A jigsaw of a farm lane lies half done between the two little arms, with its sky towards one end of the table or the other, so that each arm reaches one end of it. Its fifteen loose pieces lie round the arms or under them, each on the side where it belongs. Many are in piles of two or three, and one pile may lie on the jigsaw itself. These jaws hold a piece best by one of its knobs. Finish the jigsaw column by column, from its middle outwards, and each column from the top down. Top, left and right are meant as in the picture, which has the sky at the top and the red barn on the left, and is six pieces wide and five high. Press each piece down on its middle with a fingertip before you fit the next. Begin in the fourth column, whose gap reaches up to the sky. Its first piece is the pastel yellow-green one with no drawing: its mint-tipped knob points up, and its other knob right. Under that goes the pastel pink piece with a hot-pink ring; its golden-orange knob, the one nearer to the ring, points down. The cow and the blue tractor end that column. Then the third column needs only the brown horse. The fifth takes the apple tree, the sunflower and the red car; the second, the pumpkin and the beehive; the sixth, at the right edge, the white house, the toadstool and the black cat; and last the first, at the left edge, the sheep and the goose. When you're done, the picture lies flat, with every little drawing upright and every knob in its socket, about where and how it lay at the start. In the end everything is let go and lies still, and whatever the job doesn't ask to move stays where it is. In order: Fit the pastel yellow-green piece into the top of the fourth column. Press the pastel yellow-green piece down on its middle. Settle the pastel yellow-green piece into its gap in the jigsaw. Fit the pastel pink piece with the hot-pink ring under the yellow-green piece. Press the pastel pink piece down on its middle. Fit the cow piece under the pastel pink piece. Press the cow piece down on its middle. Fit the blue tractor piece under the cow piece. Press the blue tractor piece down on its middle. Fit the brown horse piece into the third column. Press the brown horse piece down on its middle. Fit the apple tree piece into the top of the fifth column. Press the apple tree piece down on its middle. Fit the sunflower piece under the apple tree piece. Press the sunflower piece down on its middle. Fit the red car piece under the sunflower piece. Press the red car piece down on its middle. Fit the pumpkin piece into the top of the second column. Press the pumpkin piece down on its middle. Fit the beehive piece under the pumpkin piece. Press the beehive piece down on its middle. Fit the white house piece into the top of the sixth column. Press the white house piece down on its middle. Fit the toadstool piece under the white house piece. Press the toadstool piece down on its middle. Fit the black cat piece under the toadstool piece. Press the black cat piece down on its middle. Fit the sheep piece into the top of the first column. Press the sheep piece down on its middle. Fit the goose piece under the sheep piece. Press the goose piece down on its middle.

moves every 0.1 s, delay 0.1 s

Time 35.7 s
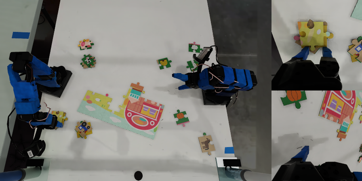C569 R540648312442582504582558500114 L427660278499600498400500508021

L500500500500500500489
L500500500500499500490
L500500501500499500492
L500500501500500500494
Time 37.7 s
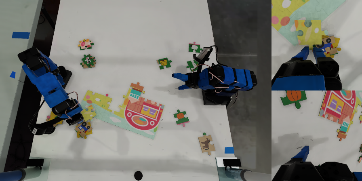C569 R540648312442582504582558500114 L455654283500600500464500593008

L529499516500532500500
L528500518500532500500
L527499519500531500500
L522499519500527500500
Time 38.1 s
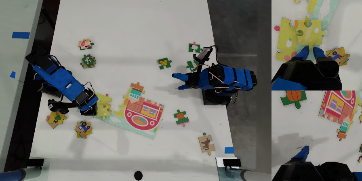C569 R540648312442582504582558500114 L466654289499600501512499599008

L520499517500524500500
L515506516500517500500
L511512516499511499500
L505514512500504500500
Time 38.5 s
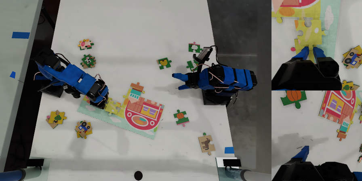C569 R540648312442582504582558500114 L473655295501600500540500592008

L501512509
L501506504
L501502503
L502501501
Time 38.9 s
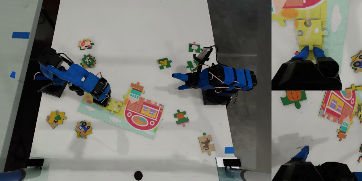C569 R540648312442582504582558500114 L472658297500600501539499592008

hold
L501500502
L502500501
L502500501
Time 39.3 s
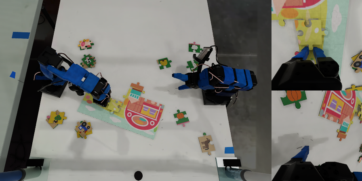C569 R540648312442582504582558500114 L473658297499600501539499592008

hold
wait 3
L500502501500498500500
L500505502500497500500
L501505501
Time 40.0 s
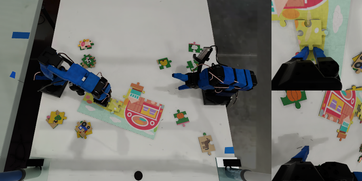C569 R540648312442582504582558500114 L473659297501600500538499592008

L499505501
L499503501
hold
hold
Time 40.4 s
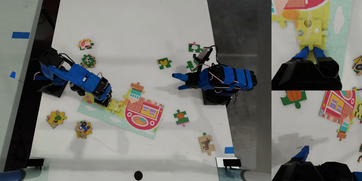C569 R540648312442582504582558500114 L473660297501600500538499592008

hold
hold
hold
L499501501500501500500
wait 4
L498497500
L498492501
L498497501500499501500
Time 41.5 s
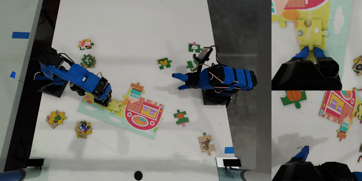C569 R540648312442582504582558500114 L473660298501600500538499593008

L500502500
L501502499500499500500
hold
hold
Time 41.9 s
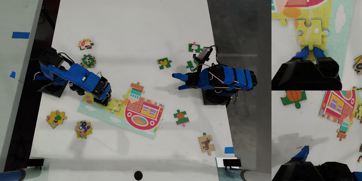C569 R540648312442582504582558500114 L473660298500600501537499593008

hold
hold
L501501497500502499500
L500501495500504499500
L500500495500504500500
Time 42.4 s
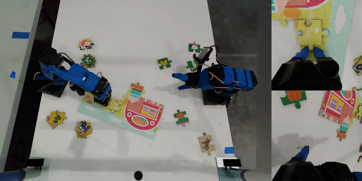C569 R540648312442582504582558500114 L473660298501600500537499593008

L500500497
L499501498
hold
L498500498
